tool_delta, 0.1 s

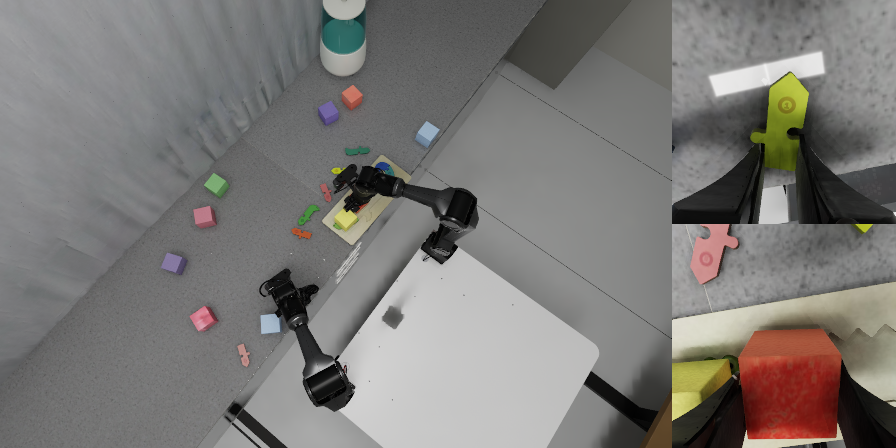R 74 1318 459, -10 99 12, 74 0 67, 53. L -119 1352 126, 3 100 1, 81 -3 59, 21. Camera 1365, 0 96 27, 100 0 0

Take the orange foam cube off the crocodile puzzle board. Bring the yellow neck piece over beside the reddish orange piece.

R502504487501504500489 L500503487499505498494
